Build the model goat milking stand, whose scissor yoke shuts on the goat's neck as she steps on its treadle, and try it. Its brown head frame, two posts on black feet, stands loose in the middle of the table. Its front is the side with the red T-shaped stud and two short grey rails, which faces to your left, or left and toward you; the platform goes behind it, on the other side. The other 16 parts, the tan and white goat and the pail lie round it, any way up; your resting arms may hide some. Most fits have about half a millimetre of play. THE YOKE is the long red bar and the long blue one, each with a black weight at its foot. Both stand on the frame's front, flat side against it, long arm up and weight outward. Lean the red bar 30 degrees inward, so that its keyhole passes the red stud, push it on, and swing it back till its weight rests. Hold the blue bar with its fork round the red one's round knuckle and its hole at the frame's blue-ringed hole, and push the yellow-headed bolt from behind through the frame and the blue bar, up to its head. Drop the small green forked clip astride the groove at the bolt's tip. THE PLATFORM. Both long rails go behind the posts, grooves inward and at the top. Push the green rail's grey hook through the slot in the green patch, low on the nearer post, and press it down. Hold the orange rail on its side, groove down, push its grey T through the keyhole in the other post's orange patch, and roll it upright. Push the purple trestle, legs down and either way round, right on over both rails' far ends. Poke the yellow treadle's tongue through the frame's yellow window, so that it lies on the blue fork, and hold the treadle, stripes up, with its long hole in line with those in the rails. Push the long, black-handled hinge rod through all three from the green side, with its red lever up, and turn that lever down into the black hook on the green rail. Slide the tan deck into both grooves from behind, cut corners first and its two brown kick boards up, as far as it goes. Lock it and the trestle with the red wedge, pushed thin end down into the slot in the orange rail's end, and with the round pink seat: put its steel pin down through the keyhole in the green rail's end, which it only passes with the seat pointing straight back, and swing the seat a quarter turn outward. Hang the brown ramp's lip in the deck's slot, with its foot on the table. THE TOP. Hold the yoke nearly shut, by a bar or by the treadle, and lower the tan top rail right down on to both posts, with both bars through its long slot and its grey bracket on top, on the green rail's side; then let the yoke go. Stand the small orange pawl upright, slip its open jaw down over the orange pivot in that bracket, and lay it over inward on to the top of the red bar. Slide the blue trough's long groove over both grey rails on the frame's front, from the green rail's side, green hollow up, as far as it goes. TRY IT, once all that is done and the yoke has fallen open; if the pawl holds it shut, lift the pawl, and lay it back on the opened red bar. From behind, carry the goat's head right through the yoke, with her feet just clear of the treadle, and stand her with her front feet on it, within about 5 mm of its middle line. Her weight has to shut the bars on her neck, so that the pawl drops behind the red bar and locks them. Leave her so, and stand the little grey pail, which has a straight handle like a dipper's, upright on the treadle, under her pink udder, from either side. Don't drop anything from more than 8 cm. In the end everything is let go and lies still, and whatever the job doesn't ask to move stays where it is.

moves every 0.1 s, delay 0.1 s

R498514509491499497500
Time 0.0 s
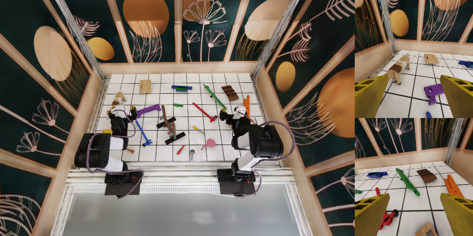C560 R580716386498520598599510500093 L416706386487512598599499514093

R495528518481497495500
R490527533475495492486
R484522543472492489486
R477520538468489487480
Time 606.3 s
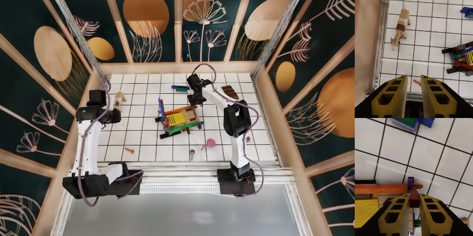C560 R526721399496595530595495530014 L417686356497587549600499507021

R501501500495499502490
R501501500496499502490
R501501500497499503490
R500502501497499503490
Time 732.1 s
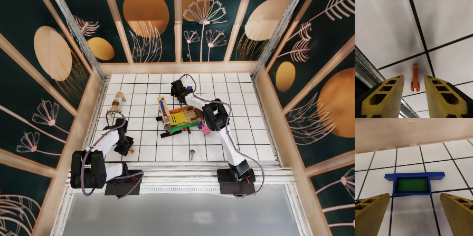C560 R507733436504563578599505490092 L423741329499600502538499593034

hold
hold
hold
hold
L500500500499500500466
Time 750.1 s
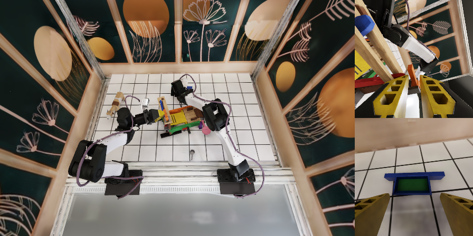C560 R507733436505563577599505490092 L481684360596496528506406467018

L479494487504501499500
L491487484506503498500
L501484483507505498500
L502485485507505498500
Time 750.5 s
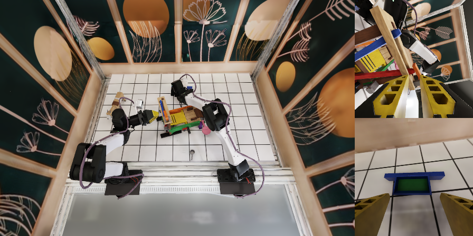C560 R507733436505563577599505490092 L474686361594498533508405471018

L502486486507505498500
L502486487507504498500
L502486489507504498500
L501487493506502498500
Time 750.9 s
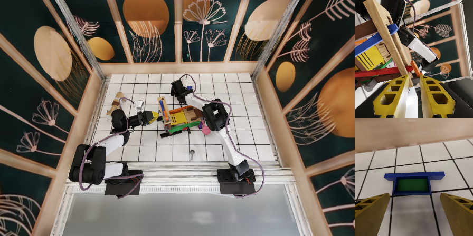C560 R507733436505563577599505490092 L475686359595497530507405470018

L501490496505501499500
L500494498503500499500
L500497499
hold
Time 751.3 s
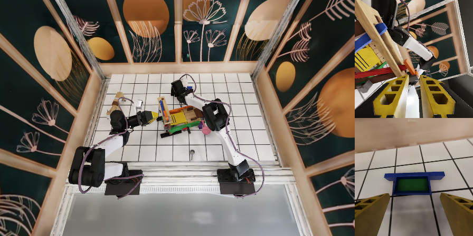C560 R507733436505563577599505490092 L475683357596494529505406465018

hold
hold
L500501501
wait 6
R499501504499501499500
R497503507499502497500
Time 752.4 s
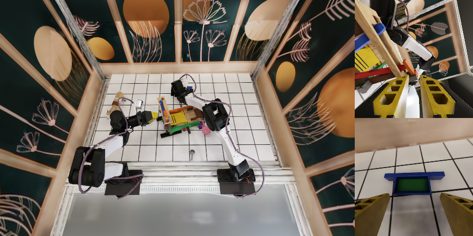C560 R507733436505563577599505490092 L475682357596494529504406465018

R496504511500501498500
R497512512
R502521509498501497500
R503524509497501497500
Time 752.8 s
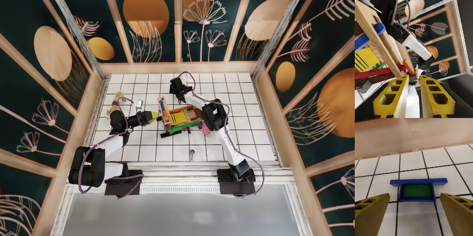C560 R504730440504561579599507490092 L475682357596494529504406465018

R503521508497501497500
R504517509498501497500
R505515509
R506517510
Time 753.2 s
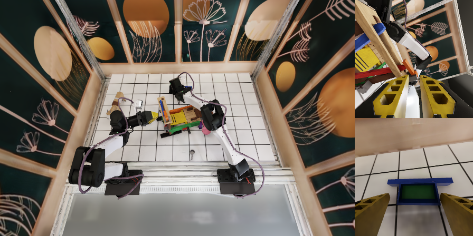C560 R503733441504562578599506490092 L475682357596494529504406465018

R507517509
R507517508
R507515505
R506513505
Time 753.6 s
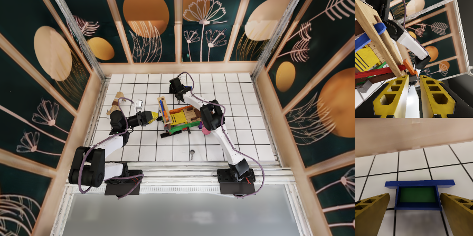C560 R504735443505562578599506489092 L475682357596494529504406465018

R506512504
R505512504
R506513503
R506513503
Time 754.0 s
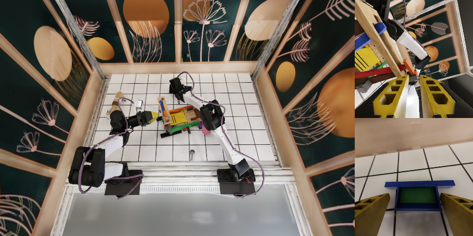C560 R504735443505562578599506489092 L475682357596494529504406465018

R506512502
R504508502
R501502501
R498498501
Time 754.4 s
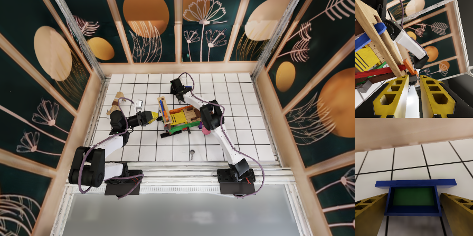C560 R506738444507564577599503489092 L475682357596494529504406465018

R498497500
R498498500
hold
hold
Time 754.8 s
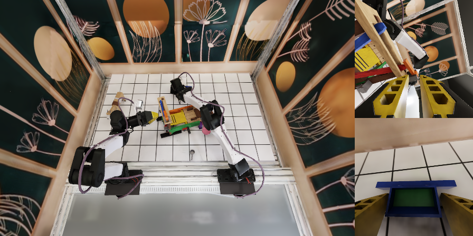C560 R506738444506563577599503489092 L475682357596494529504406465018

R499500499501500501460
R499500499501500501460
R499500499501500501460
R499500499501500501460
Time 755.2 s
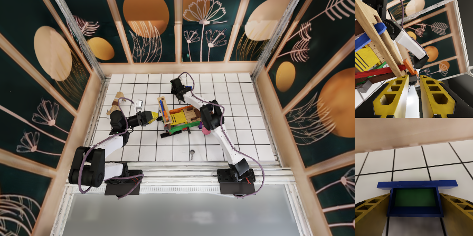C560 R505738444506563577599503489080 L475682357596494529504406465018

R499500499501500501460
hold
hold
R500501498
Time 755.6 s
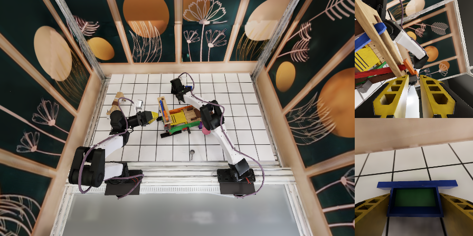C560 R506738445507562578599504489080 L475682357596494529504406465018

R500501497
R500501497
R500501497
R500501498
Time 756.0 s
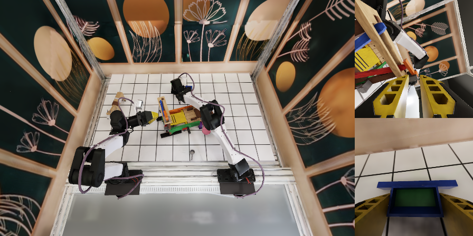C560 R506738445506561579599504489080 L475683357596494529504406465018

R500501498
R500501497
R501501498
R501501498
R501501498
R501501498
hold
R502496497497500499490
R502492495496500498490
R500480498498500499490
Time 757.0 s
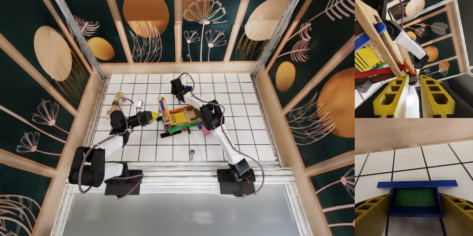C560 R506738444507562578599504488080 L475683357596494529504406465018

R498467503502500501490
R498468505503499501490
R497470506505499501490
R496471508506499501490
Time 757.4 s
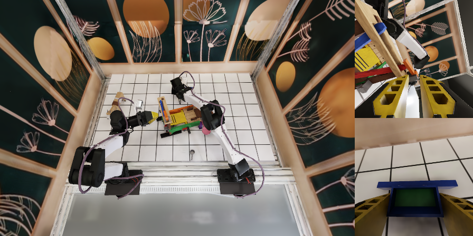C560 R506737442507567574599503488080 L475683357596494529504406465018

R496471509507499501490
R497471510507499501490
R497471510507499501490
R496471510507499501490
